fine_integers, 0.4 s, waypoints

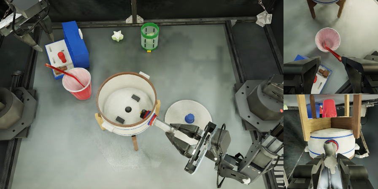R -128 -102 160, 56 83 3, -83 56 6, 22. L 124 261 250, -35 -37 -86, -78 62 6, 39. Camera -317 -14 778, 44 -1 -90, -3 -100 0
-12780,-10157,15967,-7122,14366,8106,2234,12351,26117,24984,11611,-23548,2456,3854

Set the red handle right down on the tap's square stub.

-12783,-10146,15967,-7125,14364,8110,0,21771,28854,10626,13823,-21000,4904,3958
